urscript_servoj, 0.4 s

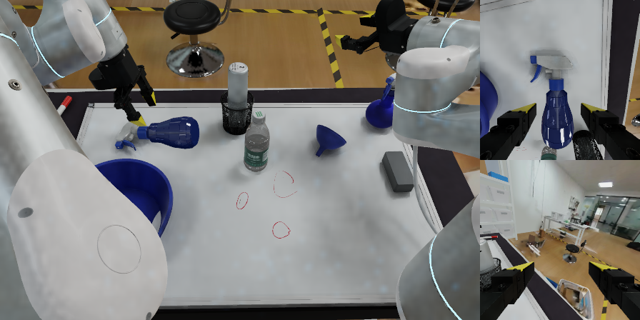R joints -84 68 -25 106 -7 97 -15, 944 -261 274, 76 55 -35, 63 -76 17, 87. L joints 136 47 31 95 6 51 -151, 819 253 108, -6 -30 -95, 98 -20 0, 73. Camera 69 33 813, 64 -2 -76, -2 -100 2
servoj([-1.4639, 1.1861, -0.4336, 1.8569, -0.1143, 1.6860, -0.2604]) # right
rq_move(0) # right
servoj([2.3777, 0.8236, 0.5432, 1.6649, 0.1123, 0.8861, -2.6339]) # left
rq_move(42) # left

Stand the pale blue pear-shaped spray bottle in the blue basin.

servoj([2.3773, 0.8192, 0.5517, 1.6540, 0.1007, 0.8769, -2.6396]) # left
rq_move(38) # left
